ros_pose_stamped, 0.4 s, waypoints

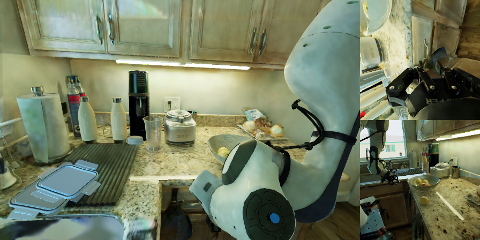R 400 425 21, 67 -23 -70, -67 22 -71, 36. Camera 89 679 439, 86 -39 -32, -40 -92 5
pose: {position: {x: 0.3998, y: 0.4250, z: 0.0213}, orientation: {x: -0.540, y: 0.748, z: -0.315, w: 0.221}}
gripper: {position: 0.0359}

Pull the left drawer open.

pose: {position: {x: 0.4144, y: 0.4333, z: 0.0145}, orientation: {x: -0.539, y: 0.738, z: -0.327, w: 0.240}}
gripper: {position: 0.0363}
